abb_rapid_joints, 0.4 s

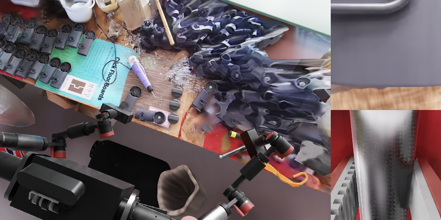R joints 142 -55 -87 -50 21 112 25, 423 -585 16, -7 6 -100, -76 -65 2, 22. L joints -101 -112 150 -94 18 106 -50, 391 66 30, 34 -4 -94, -11 -99 0, 70. Camera 155 -252 1304, 24 9 -97, 34 -94 0
T_ROB_R: MoveAbsJ [142.2,-54.9,-87.4,-49.7,21.0,112.0,25.0], vmax, fine, tool0;
T_ROB_R: g_MoveTo 22.0;
T_ROB_L: MoveAbsJ [-100.8,-111.8,150.4,-94.2,18.4,106.3,-49.6], vmax, fine, tool0;
T_ROB_L: g_MoveTo 70.0;

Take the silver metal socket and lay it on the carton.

T_ROB_R: MoveAbsJ [141.6,-56.5,-84.4,-61.8,23.0,119.8,32.0], vmax, fine, tool0;
T_ROB_R: g_MoveTo 0.0;
T_ROB_L: MoveAbsJ [-104.8,-115.8,151.4,-98.1,19.9,115.6,-44.6], vmax, fine, tool0;
